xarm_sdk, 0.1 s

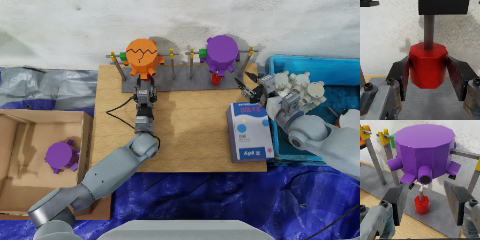R 539 -205 375, 78 48 -39, 52 -85 -1, 45. L 606 152 259, 100 3 -5, 3 -100 0, 42. Camera 143 1 1184, 28 1 -96, 0 -100 -2
right.set_servo_cartesian([538.5, -204.7, 374.7, -179.1, -66.8, 30.7])
right.set_gripper_position(374)
left.set_servo_cartesian([606.1, 152.1, 259.3, 179.5, -87.4, 2.0])
left.set_gripper_position(352)

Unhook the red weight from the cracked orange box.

right.set_servo_cartesian([538.7, -204.8, 374.9, -179.2, -66.8, 30.8])
right.set_gripper_position(380)
left.set_servo_cartesian([605.8, 150.3, 230.9, 182.7, -87.2, -1.4])
left.set_gripper_position(0)
